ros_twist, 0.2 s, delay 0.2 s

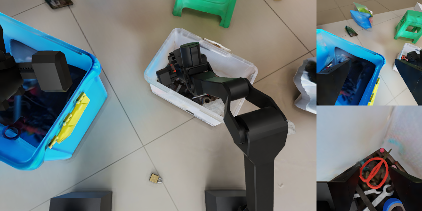R 521 -72 49, 60 25 -76, 39 -92 1, 50. L 350 235 426, 77 1 -64, 1 -100 0, 86. Camera 155 -2 761, 28 0 -96, -1 -100 0

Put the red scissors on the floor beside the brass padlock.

right_twist: {linear: {x: -0.001, y: -0.005, z: 0.036}, angular: {x: 0.04, y: -0.01, z: -0.01}}
right_gripper: {position: 0.009}
left_twist: {linear: {x: 0.000, y: 0.000, z: 0.000}, angular: {x: 0.00, y: 0.00, z: 0.00}}
left_gripper: {position: 0.086}
